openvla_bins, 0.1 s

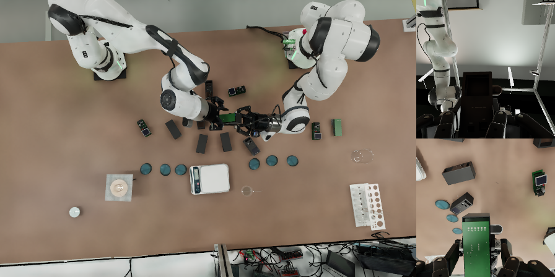R 75 -92 1243, 59 10 80, 3 -99 11, 62. L 99 -83 1271, -95 -6 -30, -3 99 -11, 41. Camera 1525, 0 -11 -99

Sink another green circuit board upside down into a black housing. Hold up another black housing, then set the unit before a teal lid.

128 128 128 128 128 128 180 128 128 128 128 128 128 4
